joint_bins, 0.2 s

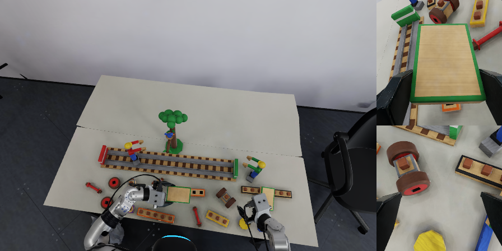R joints 14 -79 -26 -15 71 45 25, 259 -260 91, 61 36 -70, 40 -91 -12, 79. L joints -35 59 -20 -18 -20 9 -53, 268 51 116, 20 -85 -49, -91 3 -42, 64. Camera 49 -21 1073, 49 3 -87, 9 -100 1

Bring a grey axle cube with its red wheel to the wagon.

140 149 116 143 119 116 140 247 128 128 128 128 128 128 128 70
